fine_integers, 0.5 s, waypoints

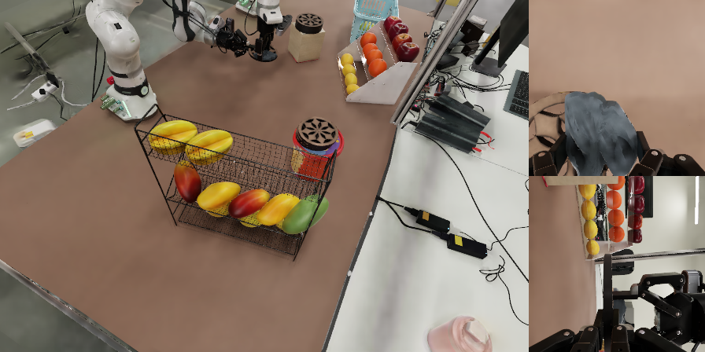R 265 -54 139, 100 7 -1, 1 0 100, 11. L 339 -81 146, -1 -1 -100, 7 -100 1, 75. Camera 855 -1143 871, -23 54 -81, 88 47 6
26468,-5420,13913,11831,12727,12571,1062,33934,-8072,14640,31248,1163,-110,7464

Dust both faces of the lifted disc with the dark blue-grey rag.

26619,-5723,14003,11732,12572,12592,1,32929,1739,13798,31364,912,-69,3494
